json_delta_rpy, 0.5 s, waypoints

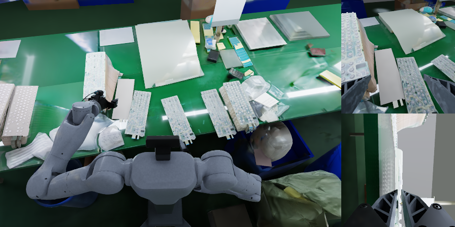R 297 -103 33, 96 27 0, 0 0 100, 5. L 450 293 283, 76 -23 -60, -27 -96 3, 83. Camera -198 -6 1216, 51 -3 -86, -2 -100 2

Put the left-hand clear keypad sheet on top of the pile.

{"right": {"position": {"x": 4.2, "y": -199.9, "z": 3.2}, "rotation": {"roll": 0.4, "pitch": -0.3, "yaw": -2.5}, "grip": 0.00}}
